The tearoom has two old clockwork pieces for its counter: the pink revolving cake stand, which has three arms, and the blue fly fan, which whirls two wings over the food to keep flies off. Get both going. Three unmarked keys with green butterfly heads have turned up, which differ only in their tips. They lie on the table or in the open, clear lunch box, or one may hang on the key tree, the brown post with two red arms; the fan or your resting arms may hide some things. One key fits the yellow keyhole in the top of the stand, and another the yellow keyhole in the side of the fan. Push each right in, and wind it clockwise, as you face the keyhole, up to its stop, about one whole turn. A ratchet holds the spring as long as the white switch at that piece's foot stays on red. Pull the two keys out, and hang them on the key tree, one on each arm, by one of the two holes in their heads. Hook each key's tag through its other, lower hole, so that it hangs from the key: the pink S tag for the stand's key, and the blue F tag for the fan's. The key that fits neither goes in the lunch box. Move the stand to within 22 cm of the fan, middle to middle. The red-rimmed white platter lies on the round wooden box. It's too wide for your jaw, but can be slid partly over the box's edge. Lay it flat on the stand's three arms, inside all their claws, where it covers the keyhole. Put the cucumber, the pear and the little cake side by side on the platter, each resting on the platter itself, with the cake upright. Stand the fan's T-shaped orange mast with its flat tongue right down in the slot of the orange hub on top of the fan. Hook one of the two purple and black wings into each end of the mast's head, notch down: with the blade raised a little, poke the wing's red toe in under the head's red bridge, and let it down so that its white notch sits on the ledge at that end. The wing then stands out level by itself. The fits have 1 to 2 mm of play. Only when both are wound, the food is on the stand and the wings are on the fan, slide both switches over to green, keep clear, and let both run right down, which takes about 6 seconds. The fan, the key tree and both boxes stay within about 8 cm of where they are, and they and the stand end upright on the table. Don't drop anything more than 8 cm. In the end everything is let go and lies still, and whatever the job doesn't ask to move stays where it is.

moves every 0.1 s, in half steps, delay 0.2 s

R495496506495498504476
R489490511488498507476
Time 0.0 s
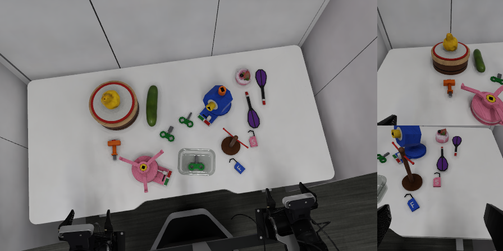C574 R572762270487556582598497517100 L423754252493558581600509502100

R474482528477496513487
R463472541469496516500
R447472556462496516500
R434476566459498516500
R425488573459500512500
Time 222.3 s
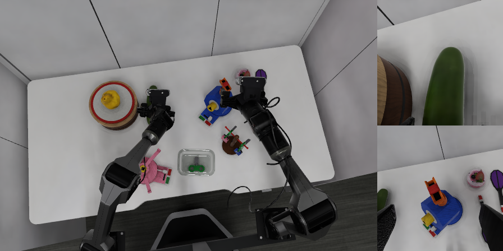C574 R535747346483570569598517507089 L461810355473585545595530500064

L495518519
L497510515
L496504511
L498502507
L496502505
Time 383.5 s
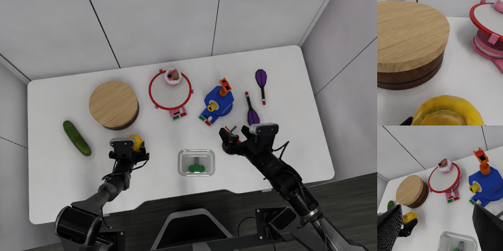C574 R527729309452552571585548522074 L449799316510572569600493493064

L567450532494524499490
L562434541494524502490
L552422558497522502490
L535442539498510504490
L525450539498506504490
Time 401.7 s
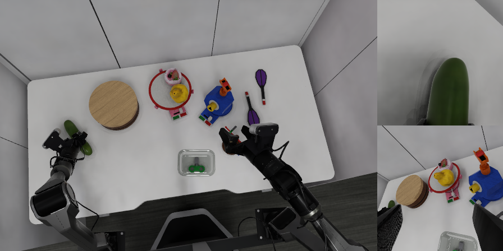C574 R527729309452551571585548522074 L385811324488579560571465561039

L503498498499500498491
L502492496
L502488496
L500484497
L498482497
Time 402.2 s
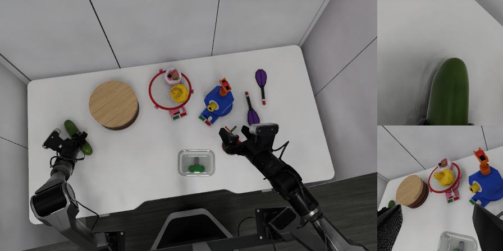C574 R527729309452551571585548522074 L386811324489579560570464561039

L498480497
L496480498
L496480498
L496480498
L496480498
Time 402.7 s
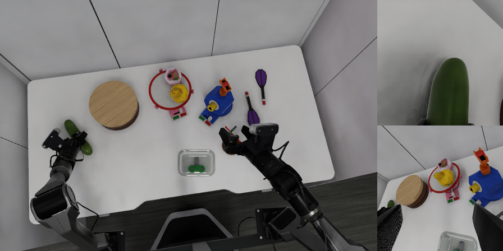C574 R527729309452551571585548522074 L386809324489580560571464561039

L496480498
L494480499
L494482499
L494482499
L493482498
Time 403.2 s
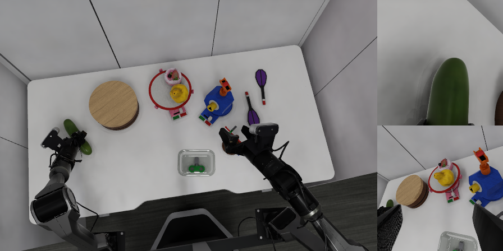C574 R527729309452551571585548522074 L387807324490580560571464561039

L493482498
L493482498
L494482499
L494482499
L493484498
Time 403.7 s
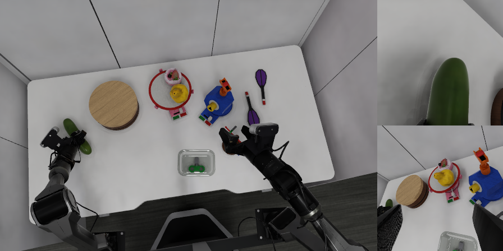C574 R527729309452551571585548522074 L387805324490580560571464561039

L492486499
L492488499
L492490499
L493490498
L493496498
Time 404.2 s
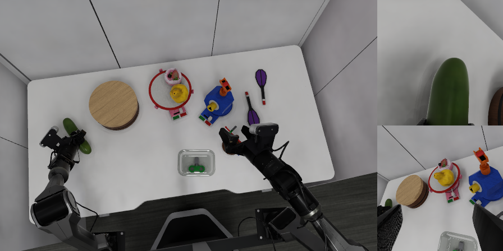C574 R527729309452551571585548522074 L387804324490580560571464560039

L493502498
L493504498
L493508498
L495508496
L496506495
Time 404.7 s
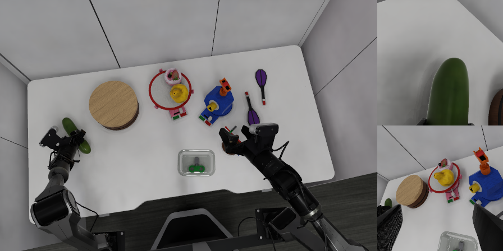C574 R527729309452551571585548522074 L386804324489579560571464560039

L498502497
L499502496
L499502496
hold
L499502496
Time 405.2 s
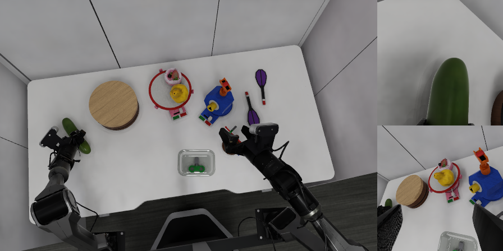C574 R527729309452551571585548522074 L386805324489579560571464561039

L499502496
L499502496
L499502496
L499502496
hold
L500502497
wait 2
L498488501498500507490
L495472506497498512490
L492442526500490520490
L491412547505484524490
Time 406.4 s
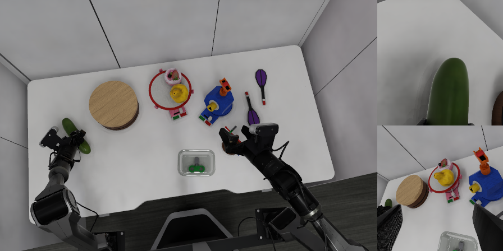C574 R527729309452551571585548522074 L386805324487580559571467562039

L499398564509476521490
L508396570511470517490
L522404571510468510490
L530408572509470508490
L542424564505480504490
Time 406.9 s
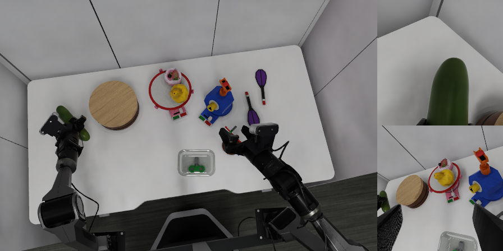C574 R527729309452551571585548522074 L387788337469575559566473570039

L549446553500488500490
L545464539
L551474537496502498490
L560476539496510498490
L560480535498512497490
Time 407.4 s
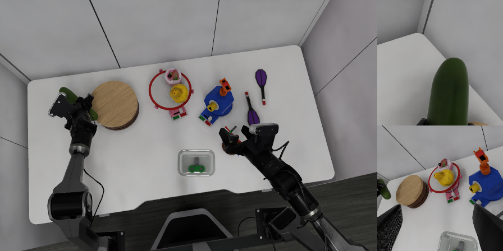C574 R527729309452551571585548522074 L397776349464573558561471574039

L568484533498518497490
L573490532496520498490
L568492529496520498490
L572496525496524498490
L577496524496526498490
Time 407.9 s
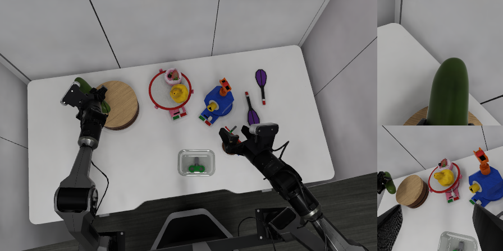C574 R527729309452551571585548522074 L411774356474575560568471567039

L573496522498524497490
L577498522498526497490
L581500521498526497490
L575500518499524498490
L579500518499526498490
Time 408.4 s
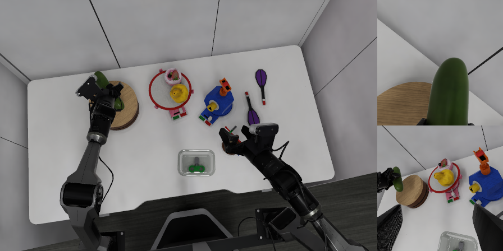C574 R527729309452551571585548522074 L428775361488578562579470553039

L583500517499526498490
L575498516500524497490
L581498513500524497490
L584496514500526497490
L577494514500524497490
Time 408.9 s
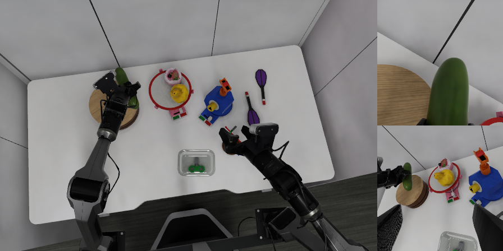C574 R527729309452551571585548522074 L442777364499578562586469541039

L580492512500524497490
L584492511500524497490
L570492509502520499490
L566492507502518499490
L559492508502516499490
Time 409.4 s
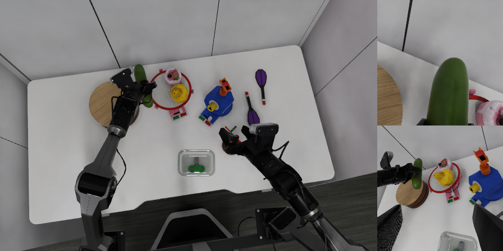C574 R527729309452551571585548522074 L458777366511578561591467526039

L545492506502512499490
L531502504502508499490
L520512503502506499490
L512508503
L511510504
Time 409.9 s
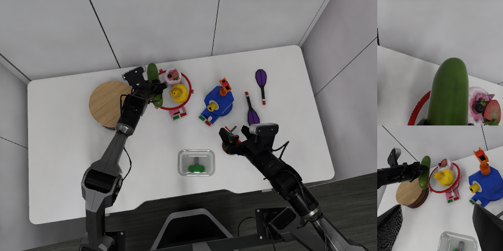C574 R527729309452551571585548522074 L466779367516579560592466520039

L507512502
L507514502
L506514501
L504512502
L505512504
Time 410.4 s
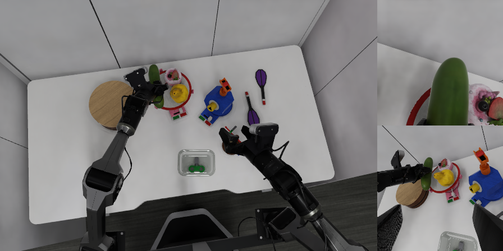C574 R527729309452551571585548522074 L467782367517578560592466519039

L505510504
L504506502
L504500502
L504496502
L504494502
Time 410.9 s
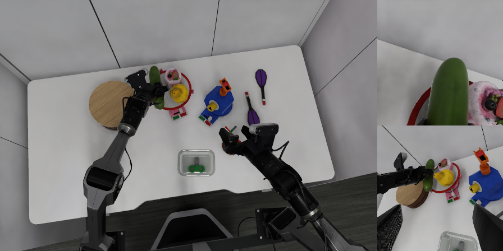C574 R527729309452551571585548522074 L467785367517578560592466519039

L504494502
L504494502
L504494502
L504494502
L504496502
L503498500
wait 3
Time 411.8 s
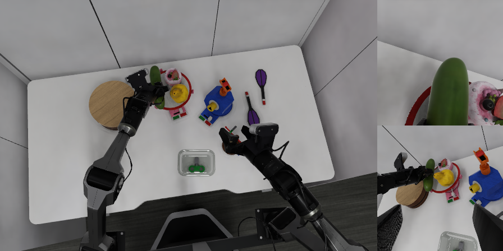C574 R527729309452551571585548522074 L467785367517578560592465518039

hold
L502500499500498497490
hold
L502502499500494497490
L502502499500494497490
L503502498501494494490
L502502499500494497490
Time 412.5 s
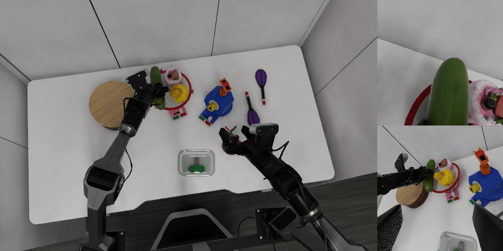C574 R527729309452551571585548522074 L468786367517578560591464520039

L502500499500494497490
L500498500502494496490
L502500499503494498490
L499500498502494499490
L500498500502494499490
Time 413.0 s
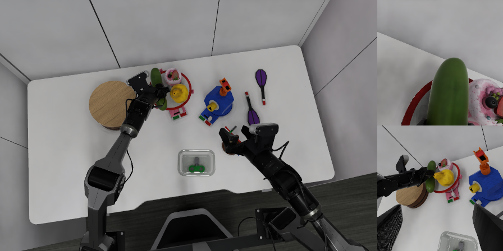C574 R527729309452551571585548522074 L468787366517578561589462524039

L500496500502494496490
L500496500502494496490
L500498500500494497490
L500496500
L500498500502496499490
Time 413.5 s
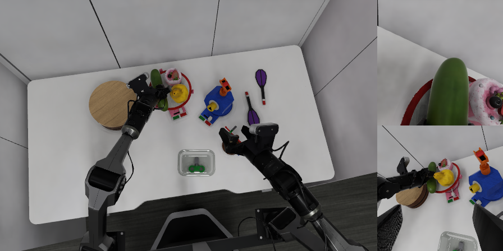C574 R527729309452551571585548522074 L469788366516577561588460528039

L500500500
L500504500
L498504501
L498506501
L498508501
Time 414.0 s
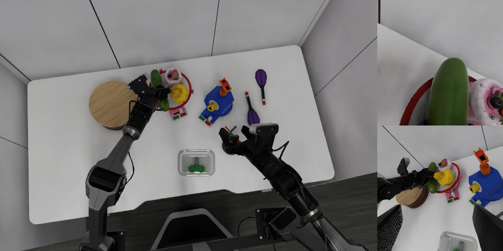C574 R527729309452551571585548522074 L469789366515577562587459529039

L497510500
L497508500
L497506500
L498504501
L498504501
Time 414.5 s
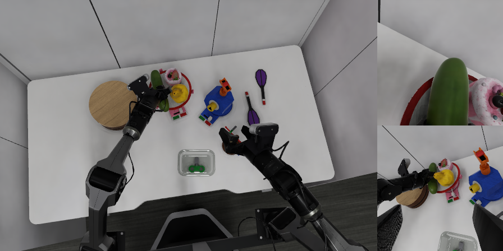C574 R527729309452551571585548522074 L469790366515577562587459529039

L498504501
L498504501
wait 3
L498498501500500500515
L500498500500500500515
L500498500500500500510
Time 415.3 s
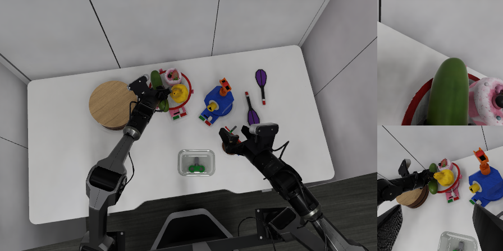C574 R527729309452551571585548522074 L469791366515577562587460529042

hold
hold
hold
L497486492
L496474485
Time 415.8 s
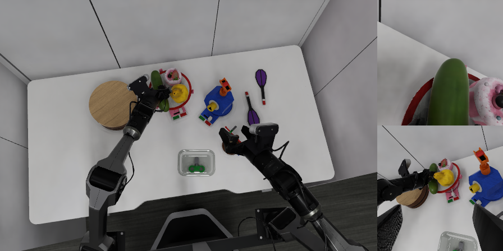C574 R527729309452551571585548522074 L469790366515577562587460529052

L495462476
L492454470
L492452466
L490454465
L492464470
L493474475
